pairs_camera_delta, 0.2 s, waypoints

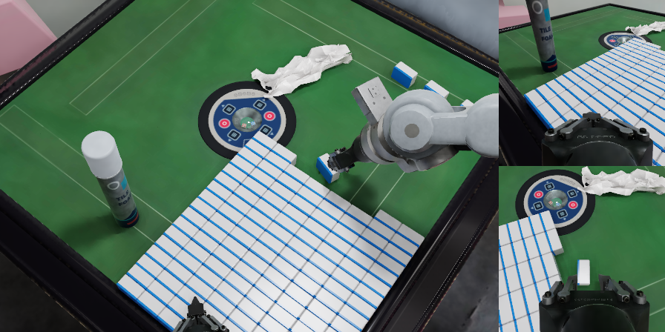R 162 -11 1083, -22 15 96, 86 -44 26, 34. L -88 219 970, -13 -39 91, 99 -15 8, 0. Camera 987, 0 -51 -86

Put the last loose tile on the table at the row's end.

R: position x=-5 y=+3 z=-2 rotation rx=-0.1 ry=-0.2 rz=+0.2 grip=+1 | L: position x=+0 y=+0 z=+0
